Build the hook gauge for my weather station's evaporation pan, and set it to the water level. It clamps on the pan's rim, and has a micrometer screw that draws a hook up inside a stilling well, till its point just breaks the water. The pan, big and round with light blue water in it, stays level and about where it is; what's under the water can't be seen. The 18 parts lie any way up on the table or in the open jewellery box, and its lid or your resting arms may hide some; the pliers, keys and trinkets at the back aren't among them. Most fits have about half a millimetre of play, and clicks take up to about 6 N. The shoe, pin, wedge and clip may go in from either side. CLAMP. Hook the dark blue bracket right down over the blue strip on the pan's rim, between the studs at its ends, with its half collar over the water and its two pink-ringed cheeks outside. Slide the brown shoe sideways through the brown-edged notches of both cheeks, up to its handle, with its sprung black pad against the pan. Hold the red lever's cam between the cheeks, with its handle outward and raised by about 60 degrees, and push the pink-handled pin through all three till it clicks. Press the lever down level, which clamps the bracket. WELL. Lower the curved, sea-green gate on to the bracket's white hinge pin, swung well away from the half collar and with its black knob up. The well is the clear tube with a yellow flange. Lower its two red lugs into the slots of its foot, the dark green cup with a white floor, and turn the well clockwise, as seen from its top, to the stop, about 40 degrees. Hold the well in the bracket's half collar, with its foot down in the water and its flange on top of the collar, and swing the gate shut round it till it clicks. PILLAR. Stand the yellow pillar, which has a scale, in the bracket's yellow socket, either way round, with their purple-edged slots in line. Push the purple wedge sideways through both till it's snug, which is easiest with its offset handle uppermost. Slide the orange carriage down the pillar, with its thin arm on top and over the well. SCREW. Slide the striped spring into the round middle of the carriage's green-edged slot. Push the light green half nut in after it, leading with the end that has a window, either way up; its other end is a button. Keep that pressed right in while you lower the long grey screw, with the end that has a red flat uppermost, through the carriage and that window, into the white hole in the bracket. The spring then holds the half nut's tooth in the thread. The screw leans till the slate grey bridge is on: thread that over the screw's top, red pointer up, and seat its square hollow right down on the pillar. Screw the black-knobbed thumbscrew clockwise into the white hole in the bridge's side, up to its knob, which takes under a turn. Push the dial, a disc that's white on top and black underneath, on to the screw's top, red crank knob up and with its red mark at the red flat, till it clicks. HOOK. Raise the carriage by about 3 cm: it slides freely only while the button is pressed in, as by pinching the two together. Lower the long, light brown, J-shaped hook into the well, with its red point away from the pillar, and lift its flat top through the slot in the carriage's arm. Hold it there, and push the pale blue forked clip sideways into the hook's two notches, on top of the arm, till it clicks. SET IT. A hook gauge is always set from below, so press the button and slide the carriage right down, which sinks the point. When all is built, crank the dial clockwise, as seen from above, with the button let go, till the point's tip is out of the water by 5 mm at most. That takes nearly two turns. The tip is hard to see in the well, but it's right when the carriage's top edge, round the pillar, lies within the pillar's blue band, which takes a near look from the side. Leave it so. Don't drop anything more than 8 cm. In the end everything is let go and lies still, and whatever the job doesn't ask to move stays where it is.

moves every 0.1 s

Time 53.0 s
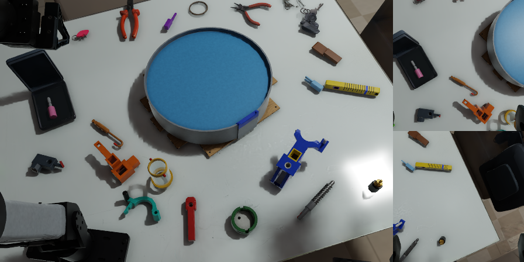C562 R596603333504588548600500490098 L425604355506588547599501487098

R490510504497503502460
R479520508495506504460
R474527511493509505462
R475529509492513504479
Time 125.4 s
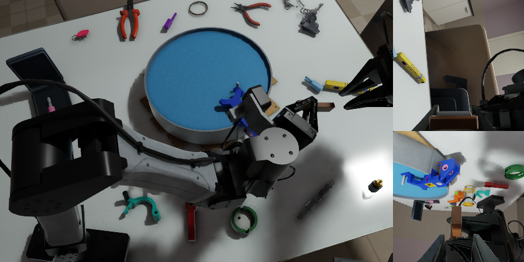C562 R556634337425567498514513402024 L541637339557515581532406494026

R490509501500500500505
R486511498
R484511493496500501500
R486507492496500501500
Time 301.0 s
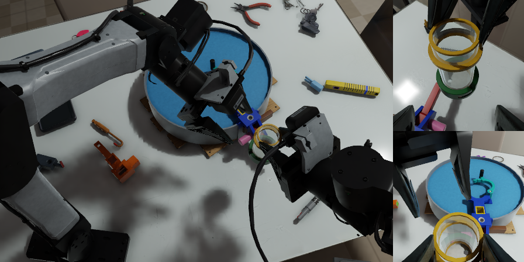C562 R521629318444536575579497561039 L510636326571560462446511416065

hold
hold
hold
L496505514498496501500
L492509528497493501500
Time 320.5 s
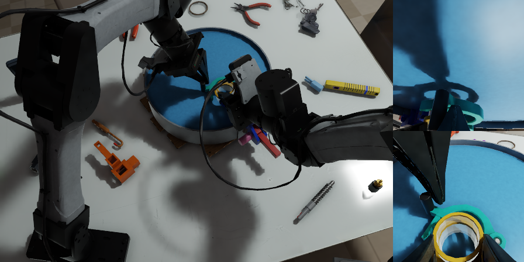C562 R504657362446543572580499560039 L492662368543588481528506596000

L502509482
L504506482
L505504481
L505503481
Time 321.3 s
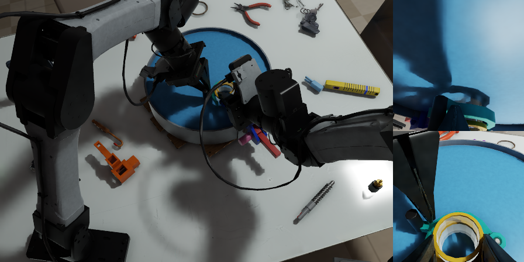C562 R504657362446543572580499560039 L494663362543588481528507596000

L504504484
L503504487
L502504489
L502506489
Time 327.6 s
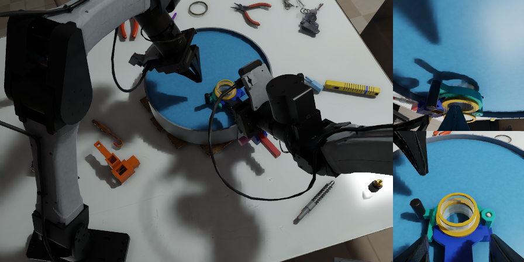C562 R509655356447546571580500560051 L489656365542588479528509596000

R514489492498504504500
R514491493498504503500
R515493494497504502500
R516492495498504503500
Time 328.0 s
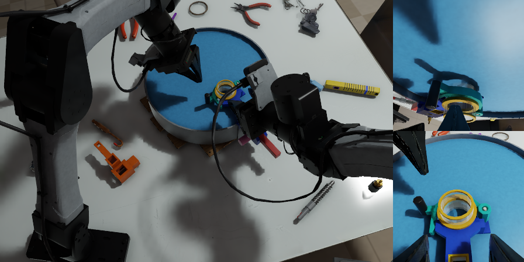C562 R511653354448547571581503558051 L489656365542588479528509596000

R517492495498504503500
R515494495498503503500
R511495496499503502500
R509497496
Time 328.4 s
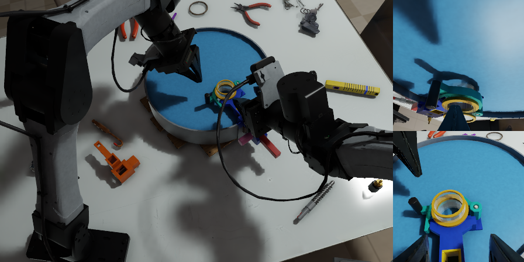C562 R513651354449547572583505556051 L489656365542588479528509596000

R508498496
R507497496
R507497496
R506497498
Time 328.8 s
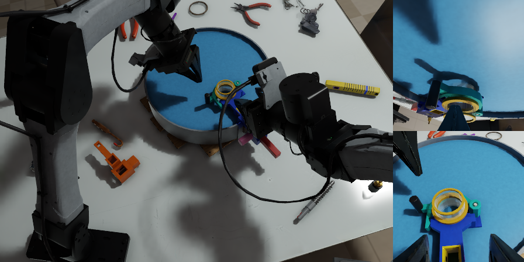C562 R514651353449547572583506555051 L489656365542588479528509596000

R504499499
R502501500
R501500500
hold
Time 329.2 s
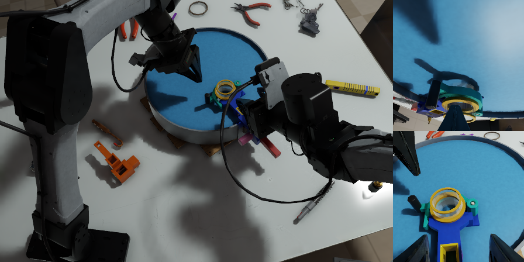C562 R515651353449547572583506555051 L489656365542588479528509596000

hold
R509501504494504503476
R518502508488509505476
R521500513485513508489
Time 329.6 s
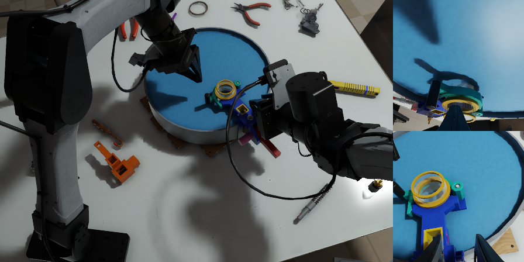C562 R521656353455556570587511548027 L489656365542588479528509596000

R516491519487514512500
R513485523488515514500
R513488523487515513500
R513491522487515513500
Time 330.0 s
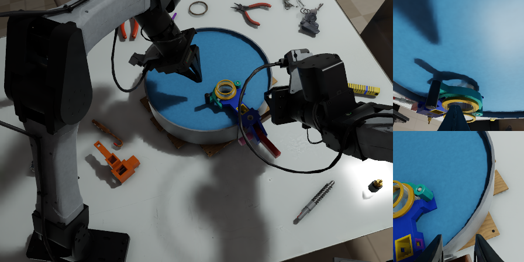C562 R529655357462564567592526529027 L489656365542588479528509596000

R513495522486516512500
R514501521485516512500
R514504520485517511500
R515504519485517511500
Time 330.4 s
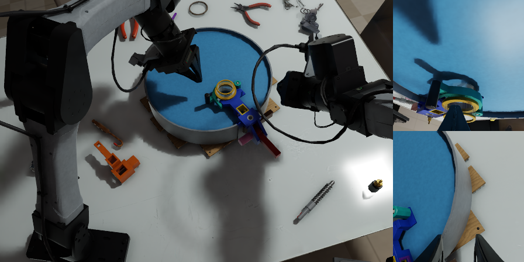C562 R536656362468572562593537505027 L489656365542588479528509596000

R515503520485517511500
R516503520486518511500
R516503519487518511500
R516504518486518511500
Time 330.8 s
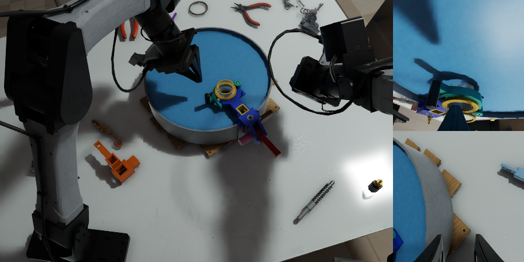C562 R544657365473579555587544479027 L489656365542588479528509596000

R516505518486518510500
R516505518487518510500
R517505517487519510500
R518505516487519510500
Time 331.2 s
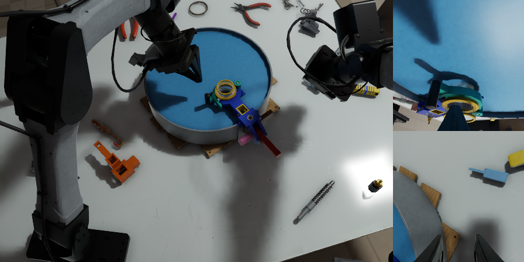C562 R551659367476586546577546455027 L489656365542588479528509596000

R518505516488519509500
R518506515488519509500
R518506514487520509500
R518507513487520509500
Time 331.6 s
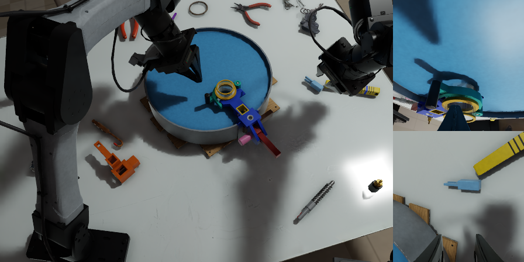C562 R559660369479590537561542433027 L489656365542588479528509596000

R518507514488520509500
R519508513488520509500
R519508512488521508500
R519509511488521508500
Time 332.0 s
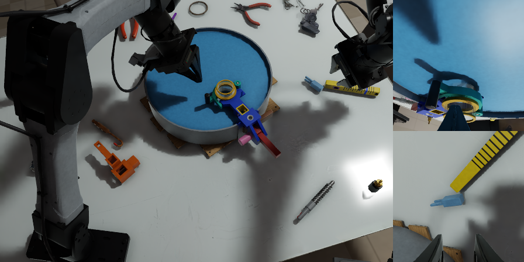C562 R566662370479593529540535416027 L489656365542588479528509596000

R519509510488521508500
R519510510488521508500
R520510510488521507500
R519511509488521507500
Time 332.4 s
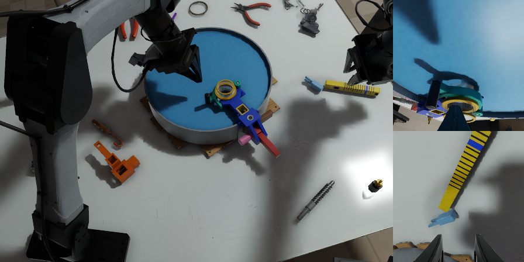C562 R574663370478596520518524405027 L489656365542588479528509596000

R519512509488521507500
R519514508488520507500
R517515508488519506500
R512513507491514505500
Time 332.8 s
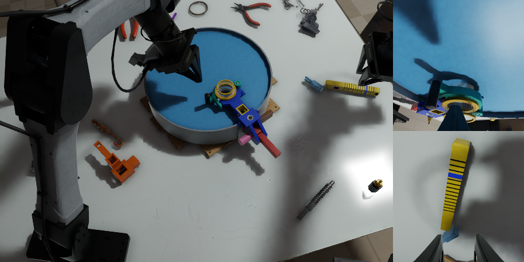C562 R581665371476596513496512401027 L489656365542588479528509596000

R508514509493511504500
R505513509495508503500
R505515509495507503500
R505515507495507503500
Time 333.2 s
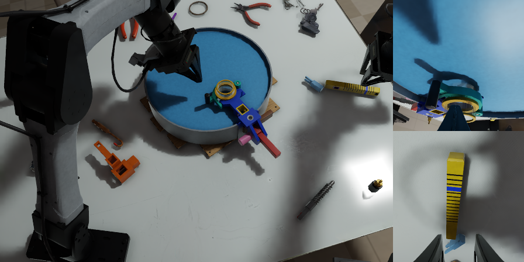C562 R583667372475596510486507401027 L489656365542588479528509596000

R505515508495506502500
R505515508496506502500
R504514508497505502500
R502512506497503502500
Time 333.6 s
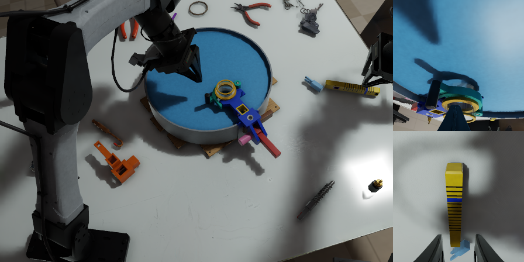C562 R584669372474596509480504402027 L489656365542588479528509596000

R501510506
R500509506
R500509505
R500509505
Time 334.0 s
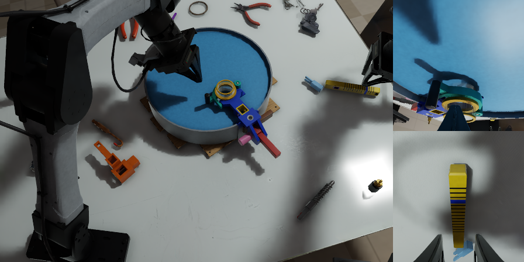C562 R584670373473596508479503402027 L489656365542588479528509596000

R500508503
R500504502
hold
hold
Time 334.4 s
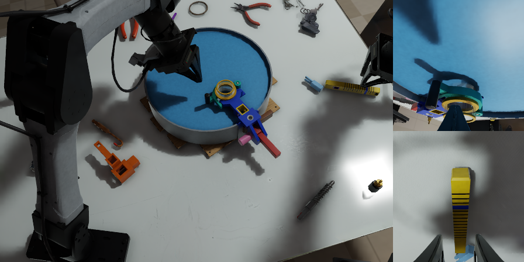C562 R584671374473596508479502402027 L489656365542588479528509596000

hold
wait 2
R497508500500500499506
R495513501500500499506
R493517499
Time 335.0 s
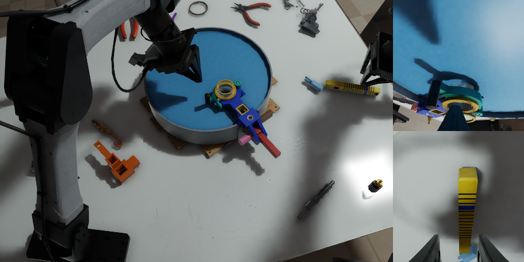C562 R585672375473596510479504402032 L489656365542588479528509596000

R491519495
R492517492497500499500
R492516493497499499500
R491515493497499499500
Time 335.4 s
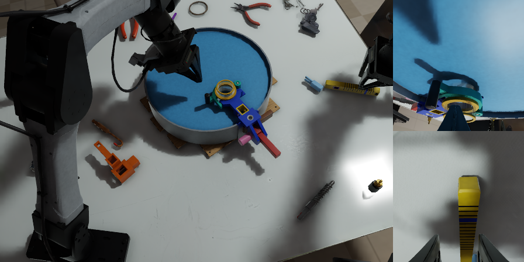C562 R584675375473596510477503403032 L489656365542588479528509596000

R490516494
R490517493497499499500
R490516493497499499500
R491513493497499499500
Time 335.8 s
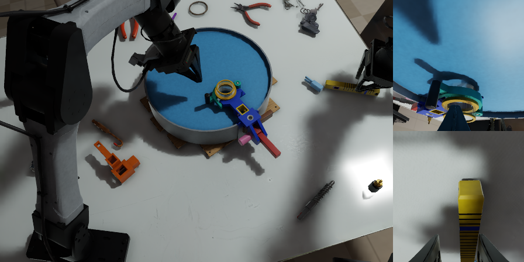C562 R584677375473596510477503403032 L489656365542588479528509596000

R492510493498498499500
R493509493
R493508493498498499500
R493507493498498499500
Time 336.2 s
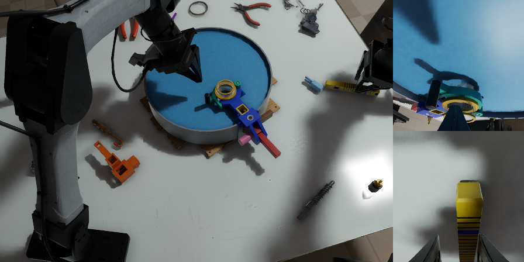C562 R583678375473596509477503403032 L489656365542588479528509596000

R493507494
R495505495
R498502498
hold
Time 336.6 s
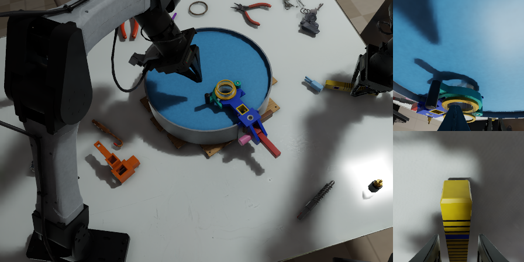C562 R581680374473596507479501402032 L489656365542588479528509596000

hold
R501500500500500499473
R500499500500500500473
R500499500500500500489
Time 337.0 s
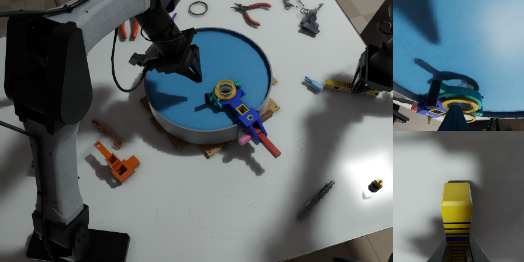C562 R582680374474596507479502402013 L489656365542588479528509596000

R500499500500500500493
R500499500500500500493
R500499500500500500493
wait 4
R499485499501499500490 L502492497506505498500
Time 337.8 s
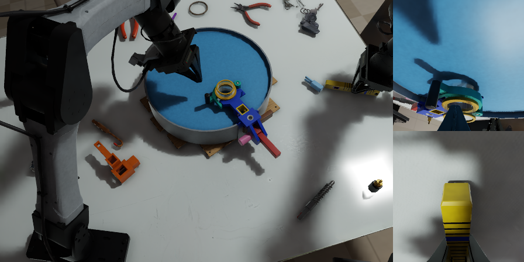C562 R582680374474596507479502402014 L489656365542588479528509596000

R498470497502498500490 L506484494512509496500
R492463498507492498490 L507483491517513495500
R487456505515485495490 L505482486519515495500
R482455506520480494490 L506485483520517496500
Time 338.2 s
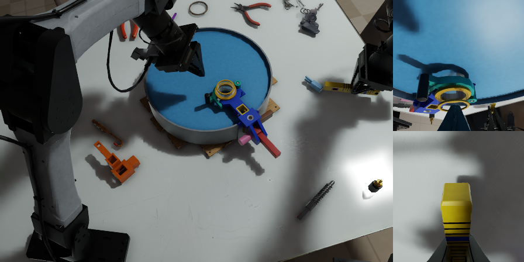C562 R579675371475597507487504401014 L491653366547588491537490592000

R480460504520478494490 L506490482520518497500
R481468501518478494490 L505494482520518497500
R482473500517478494490 L504496482521518498500
R482473500517478493490 L503496481521518498500
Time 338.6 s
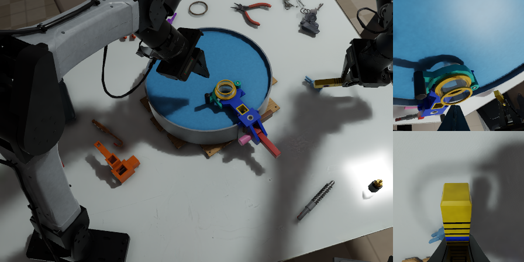C562 R572669371477596518509520402014 L494651365551586503549468581000

R481472500518478493490 L503497481521518499500
R481471500518478493490 L502497481521518499500
R481472500518478493490 L502499481521518499500
R481473499518478493490 L502499480522517500500
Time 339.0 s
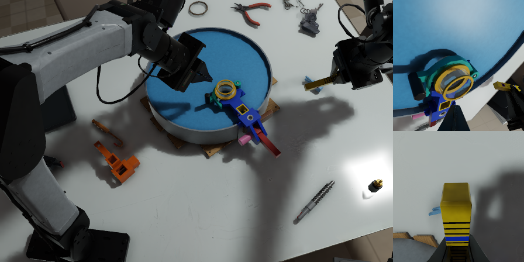C562 R565664371478593528531534411014 L495651362556582513559449563000

R481473499519479492490 L502500479522517500500
R481473497519479492490 L502500479522517500500
R481473497519479492490 L501501479522516501500
R481474496519479492490 L500502479522516501500
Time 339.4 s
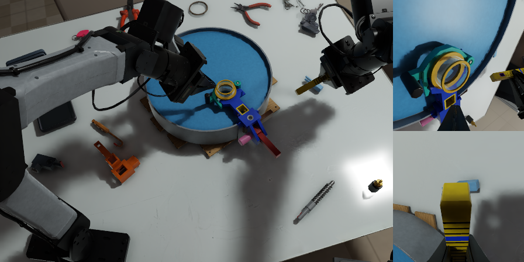C562 R558660369477589539551545427014 L497651359562575522565435539000

R481475496519479492490 L500503478523515501500
R481475495518479491490 L499503478523515501500
R481474495519480491490 L499504477523515502500
R480474494520480491490 L498504477524514502500
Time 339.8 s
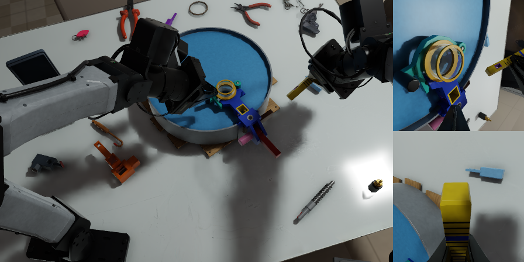C562 R551656368474584548568551447014 L498650355568567531566426513000

R481474493520480491490 L498505477524514502500
R481475492519481491490 L497505476524513503500
R482475492520481490490 L496506477524512503500
R481475491520481490490 L496506477524512503500
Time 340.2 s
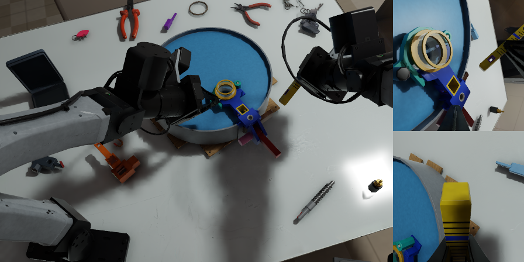C562 R543652364470577557580552472014 L499650350573556538565425486000

R482475491521481490490 L496507477524511503500
R482475491521482490490 L500509478524511503500
R482476489521483490490 L504512480524510504500
R482476488521483490490 L502512485517507505500
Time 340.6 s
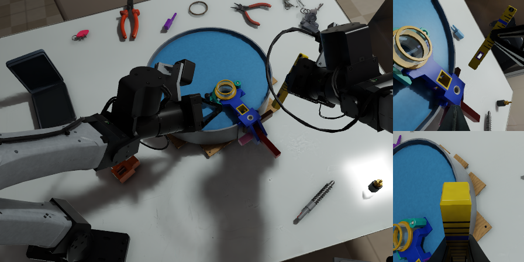C562 R536648361465568565588548497014 L501650345578544543561431460000

R483476488522483491490 L498512489509504506500
R483476488522484491490 L496512493504502505500
R483477487522484490490 L496510493502501504500
R483476486522485490490 L497510493501501503500
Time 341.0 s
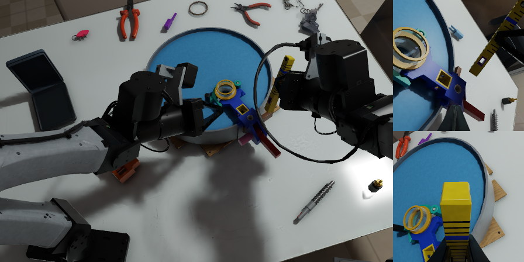C562 R530644356458557571590539522014 L501651345578544544562435456000

R483476486523485490490 L497510493500501503500
R483476486523486490490 L498507494
R483476486523486490490 L499503497
R483476486524487491490 L499501498
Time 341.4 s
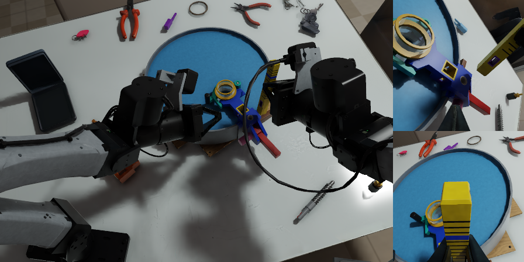C562 R523640352451544575587524543014 L500653343577546543563436456000

R483476487525488491490
R479478492524488491490
R477481498522490491490 L500498500
R482485501517493492490 L500498500
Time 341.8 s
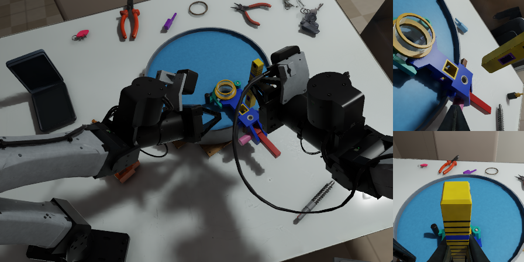C562 R515633349443529577581507558014 L500653343577546543563436456000

R488502504509496493490 L500498500
R493506507505498496490 L500498500
R495508507503499498490
R495507505503499499490
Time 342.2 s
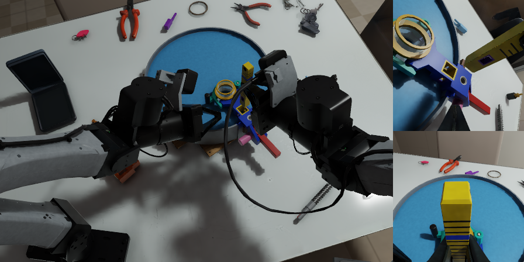C562 R513636351443528577580500560014 L500653343577546544563436455000

R496503504503499499490
R498505502
R499504501
R499505500
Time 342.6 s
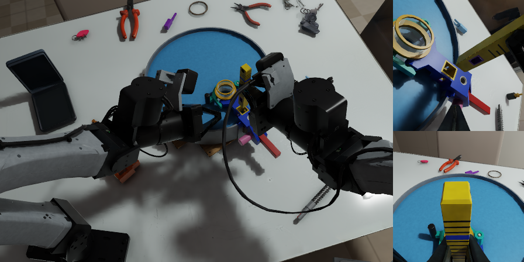C562 R512638351443528577580499560014 L500653343577546544563436455000

R499506500
R499504500
hold
R499498501
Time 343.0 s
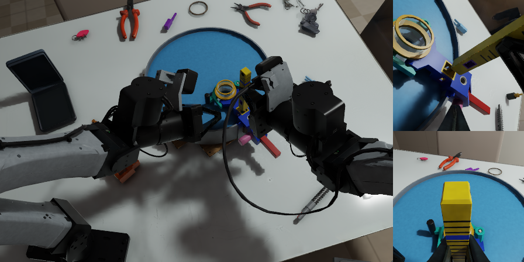C562 R512640351443528577580499560014 L500653343577546544563436455000

R499497501
R499497501
R500498500
hold
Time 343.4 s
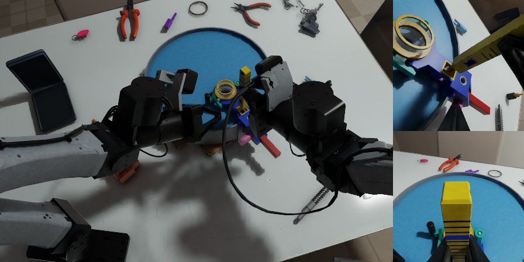C562 R512640352443527577580498560014 L500653343577546544563436455000

hold
hold
R500502500
R500505500499500501490
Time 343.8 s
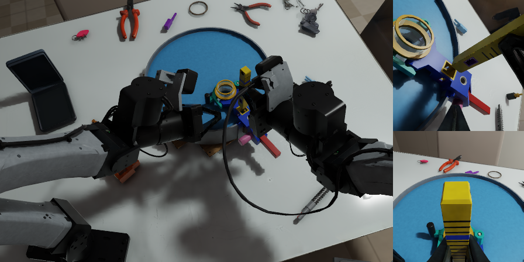C562 R512640351442527577580498560014 L500653343577546544563436455000

R500509500
R500510500
R500508500
R500505500
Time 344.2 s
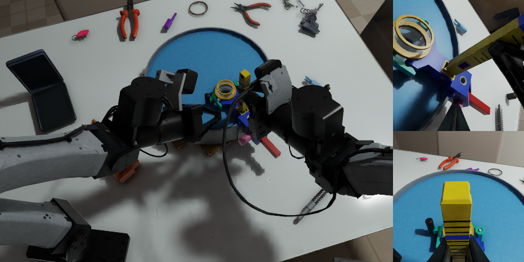C562 R512642352443527577580498560014 L500653343577546544563436455000

R500502500
hold
hold
hold
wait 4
